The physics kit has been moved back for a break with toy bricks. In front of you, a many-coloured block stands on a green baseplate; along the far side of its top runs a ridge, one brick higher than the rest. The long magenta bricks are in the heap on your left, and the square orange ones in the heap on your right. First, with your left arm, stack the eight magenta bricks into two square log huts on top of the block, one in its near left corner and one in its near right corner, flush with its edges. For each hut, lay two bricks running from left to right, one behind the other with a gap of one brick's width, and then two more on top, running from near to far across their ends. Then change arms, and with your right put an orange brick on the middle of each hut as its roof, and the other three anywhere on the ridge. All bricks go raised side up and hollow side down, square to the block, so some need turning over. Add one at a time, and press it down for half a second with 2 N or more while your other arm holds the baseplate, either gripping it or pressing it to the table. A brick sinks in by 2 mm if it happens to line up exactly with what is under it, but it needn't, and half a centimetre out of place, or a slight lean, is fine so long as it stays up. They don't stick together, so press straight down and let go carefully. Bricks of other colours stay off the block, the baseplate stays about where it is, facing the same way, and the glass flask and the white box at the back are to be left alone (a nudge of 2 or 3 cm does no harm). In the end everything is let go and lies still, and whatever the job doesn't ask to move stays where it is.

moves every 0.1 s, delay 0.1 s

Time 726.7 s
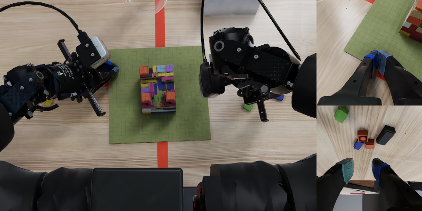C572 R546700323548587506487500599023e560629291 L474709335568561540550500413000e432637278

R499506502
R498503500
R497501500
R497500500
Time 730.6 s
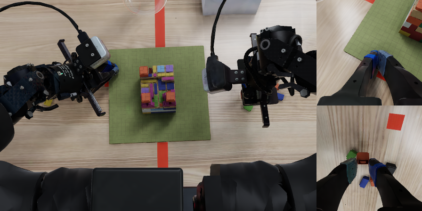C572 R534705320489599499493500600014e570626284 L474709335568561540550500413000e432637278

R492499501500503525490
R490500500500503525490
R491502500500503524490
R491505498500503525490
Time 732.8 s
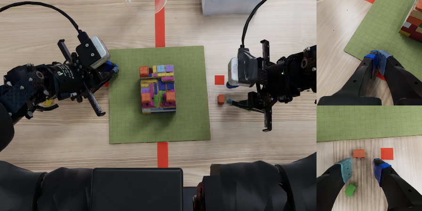C572 R526706320440580501503501600025e570628281 L474709335568561540550500413000e432637278

R495484499500497472500
R495485500500498473500
R495486503501499473500
R490488503500498473500
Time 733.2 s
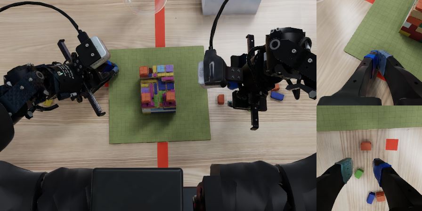C572 R527701319478598499502501600025e571626283 L474709335568561540550500413000e432637278

R491497501499498473500
R491503501500499473500
R495509500500500483500e472515507
R498510501500500495500e486511498
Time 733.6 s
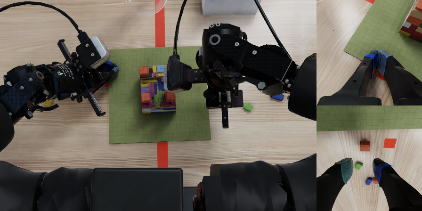C572 R523700319514599500499500600025e560630290 L474709335568561540550500413000e432637278

R504508500
R502504498
hold
hold
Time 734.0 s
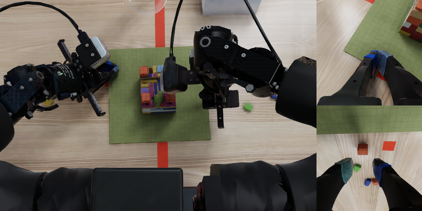C572 R524702320517598500500500600025e557632290 L474709335568561540550500413000e432637278

R502507498
R504514498500498501500
R504515497
R502513496
R500510498
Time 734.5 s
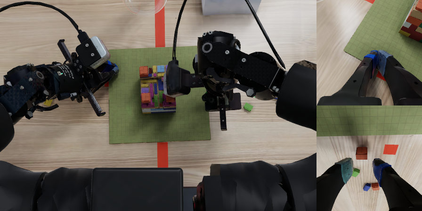C572 R525706320516599501499499600025e557633289 L474709335568561540550500413000e432637278

R500509498e494507495
R500507498e495507494
R498505497
R501503497499501499482
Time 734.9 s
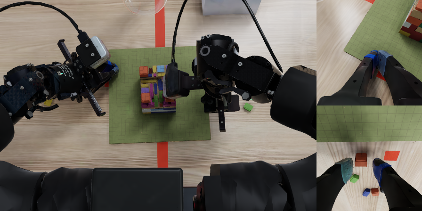C572 R524709320516599501498499600025e555635288 L474709335568561540550500413000e432637278

R502502497499501499482
R501501498499500499490
R501502498499500499493
R501501498500500499493
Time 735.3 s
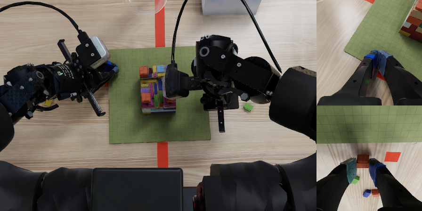C572 R524709320516599501498499600014e555635288 L474709335568561540550500413000e432637278

R501501498500500500493
R501496498
R500491498
R500492499500503511490
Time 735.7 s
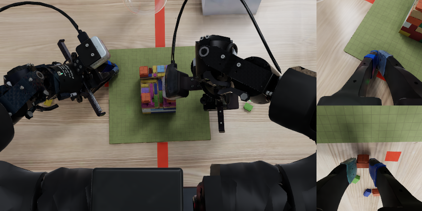C572 R525709319517599501499500600014e556635287 L474709335568561540550500413000e432637278

R497493502501506524490
R502494503502507528490
R500494502503506528490
R499496502504506528490
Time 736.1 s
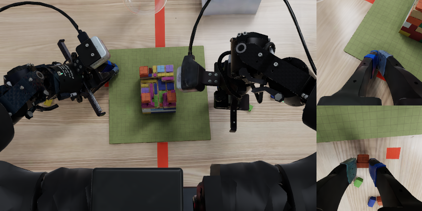C572 R524707319486599501506500600014e565632283 L474709335568561540550500413000e432637278

R501497502504507528490
R502499502504507528490e514491491
R505501502504507527490e509494494
R505502502505507526490
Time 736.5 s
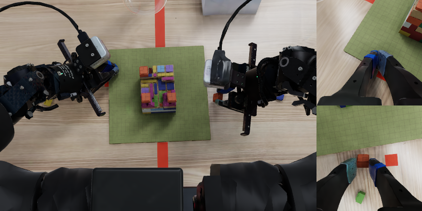C572 R521706319447584507514500599014e571630278 L474709335568561540550500413000e432637278

R505502504506508526490
R505504500506507525490
R502503500507507526490
R504507501504504515490
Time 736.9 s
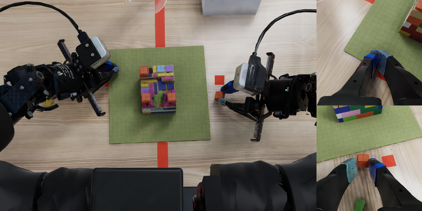C572 R522705320420556519523500597014e569632277 L474709335568561540550500413000e432637278

R505511500501502503490
R503506503
R500500505
R500500504501500499514
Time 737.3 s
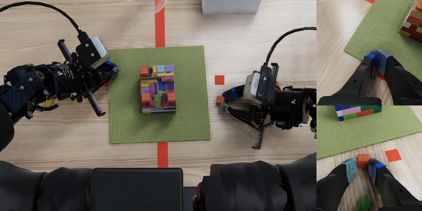C572 R523709319416549523527501596014e561637279 L474709335568561540550500413000e432637278

R500499503501499499511
R501499503501499499509
R501499503
R501499503
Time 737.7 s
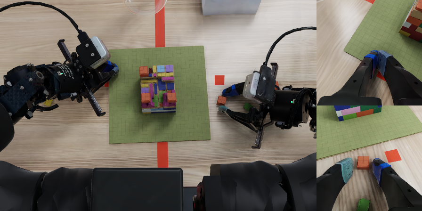C572 R523709319416549523526501596025e561637279 L474709335568561540550500413000e432637278

R500499503
R499493502
R499487501
R500483501497501492500
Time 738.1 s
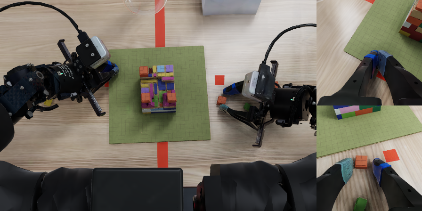C572 R523708320417551522525499597025e563636278 L474709335568561540550500413000e432637278

R499485498493501482500e534481477
R495481497493499479500e528481482
R493478498493498478500
R494478498494498478500
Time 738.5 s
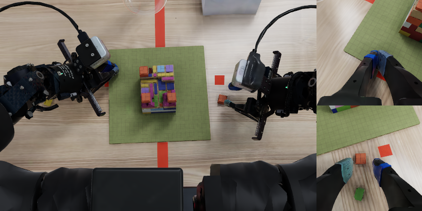C572 R526704320435574519528500596025e574629273 L474709335568561540550500413000e432637278

R496481499494498478500
R498488502494499479500
R500497503495499478500
R497504502497499488500e492501515
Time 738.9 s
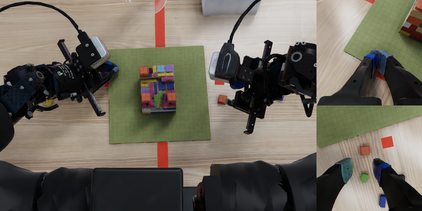C572 R527700319465593509527500596025e575627275 L474709335568561540550500413000e432637278

R493507500e496500510
R499505501
R501502501
R497499501
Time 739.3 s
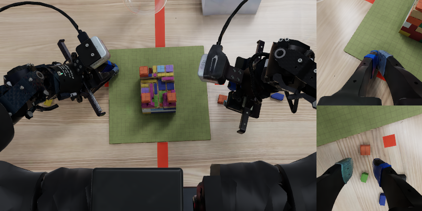C572 R526702319471595507526501597025e573627278 L474709335568561540550500413000e432637278

R497499501
R497499501
R497499501
R498499501
hold
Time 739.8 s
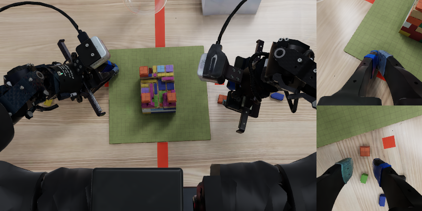C572 R526702319470595507526501597025e573627278 L474709335568561540550500413000e432637278

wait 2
R497506501500499500500
R494513501500497500500
R496515500
R501513499
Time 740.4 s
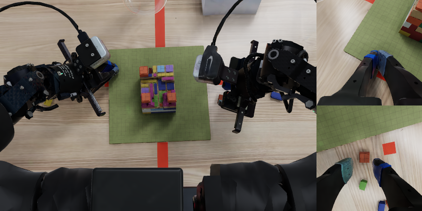C572 R524705319469595507524500597025e571629279 L474709335568561540550500413000e432637278

R503510500
R502509498
R501506498
R501504498
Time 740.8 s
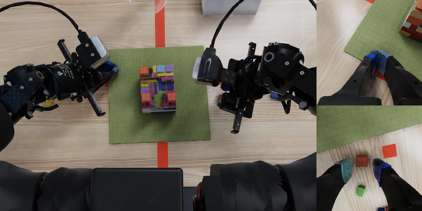C572 R524708320469595508524500597025e570630280 L474709335568561540550500413000e432637278

R501503498499500500482
R501502498499500500482
R501502498500500500490
R501502498500500500494
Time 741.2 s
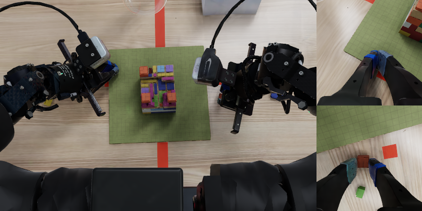C572 R524709320469595508524500597014e569630280 L474709335568561540550500413000e432637278

R502501498499500499494
R501501497499500499493
R501501498
R501501498
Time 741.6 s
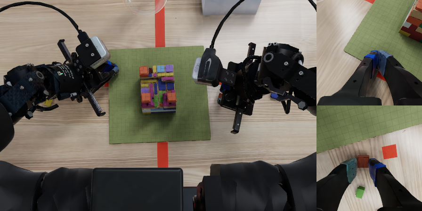C572 R524709320469595508523500597014e569630280 L474709335568561540550500413000e432637278

R501501498
R501501498
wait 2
R500496499
R501491499
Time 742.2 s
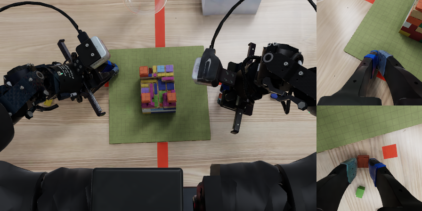C572 R524709320470595508524500597014e569630280 L474709335568561540550500413000e432637278

R499482501500498500490
R496475505501495501490
R485466510502493502490
R479459515503493502490
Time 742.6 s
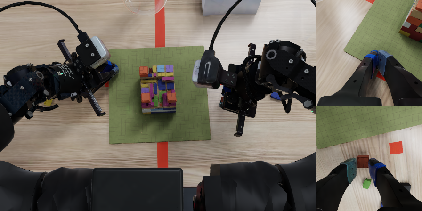C572 R524703317471596503519503598014e571629280 L474709335568561540550500413000e432637278

R468461518503493503490
R464467520503493502490
R457474520503493502490
R456478521503493502490
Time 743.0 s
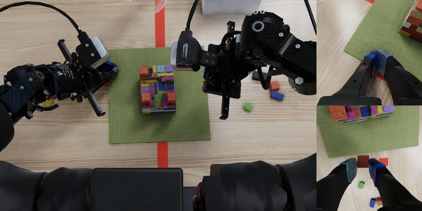C572 R513691322471596501510502599014e567628286 L474709335568561540550500413000e432637278

R456488520502493502490
R459497520501493501490
R469507515501493500490
R479512513502494500490
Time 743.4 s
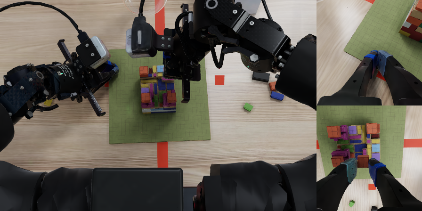C572 R496689326469595498499502600014e555629294 L474709335568561540550500413000e432637278

R492512508501497500490
R498508506
R498504505
R497503504
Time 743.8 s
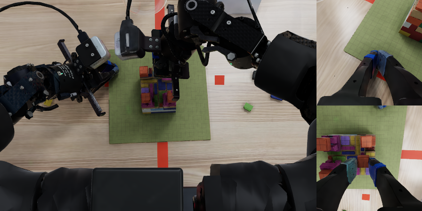C572 R493694328470595498495501600014e550630295 L474709335568561540550500413000e432637278

R497501503
R498499503
R498498502
R498498502
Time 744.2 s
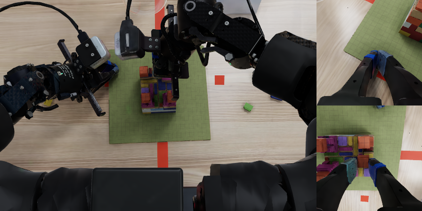C572 R493695329470595498495500600014e549631296 L474709335568561540550500413000e432637278

R498498502
R498498502
R498498502
R499498502
R499498501
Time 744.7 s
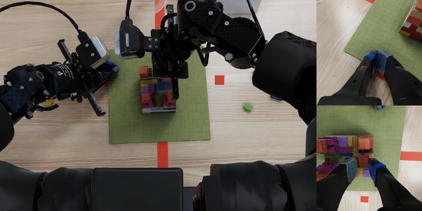C572 R492694329469595498495500600014e549631296 L474709335568561540550500413000e432637278

hold
R500502501 L500501500
R502504502501500500490 L499502500
R503504501 L499505498
R504504499500500499490 L498508496
R506505498500500498490 L499507495
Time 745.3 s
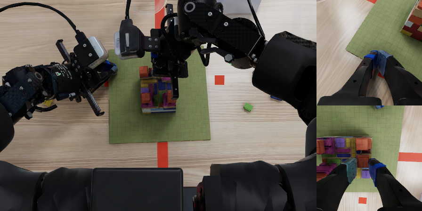C572 R492695330469595499495499600014e549631296 L474709336569560541551500414000e432637278

R507507497499500497490 L499507495
R506506497499501497490 L499507495499501503500
R506506497 L499507494499501503500
R506506497 L499507495499501503500
